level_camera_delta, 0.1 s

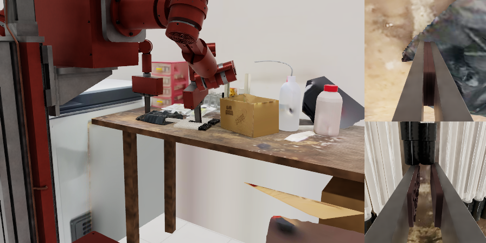R 70 319 1382, 10 96 25, 41 -27 87, 9. L -158 314 1514, 0 100 0, 74 0 -68, 0. Camera 335, 0 23 97, 100 0 0

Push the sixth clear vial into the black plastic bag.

R492500504500500502499 L500503500499500500500
